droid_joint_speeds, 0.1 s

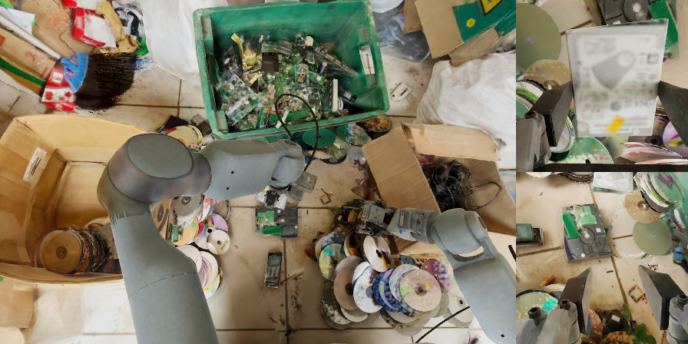R joints -71 51 21 114 -16 -23 -60, 385 -136 253, 34 54 -77, 94 -26 24, 41. L joints -21 -70 95 -81 -27 31 40, 473 51 169, 8 -5 -100, -92 39 -9, 67. Camera 148 196 1158, 37 -9 -92, -4 -100 9

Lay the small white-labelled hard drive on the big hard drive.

[0.00, 0.00, 0.00, 0.00, 0.00, 0.00, 0.00, 0.59, 0.12, -0.12, -0.01, 0.10, -0.05, 0.04, 0.03, 0.74]
